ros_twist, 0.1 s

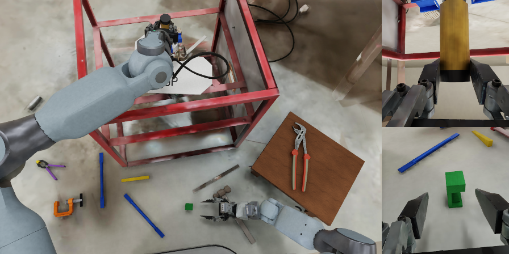R 194 -139 85, 17 89 -42, 98 -20 -1, 57. L 736 -62 645, 84 -19 -51, 22 98 0, 31. Camera 170 -26 1297, 32 -9 -94, -14 -99 5

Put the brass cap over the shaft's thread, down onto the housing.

right_twist: {linear: {x: 0.000, y: 0.000, z: 0.000}, angular: {x: 0.00, y: 0.00, z: 0.00}}
right_gripper: {position: 0.055}
left_twist: {linear: {x: 0.004, y: 0.001, z: -0.019}, angular: {x: 0.00, y: 0.00, z: 0.00}}
left_gripper: {position: 0.000}
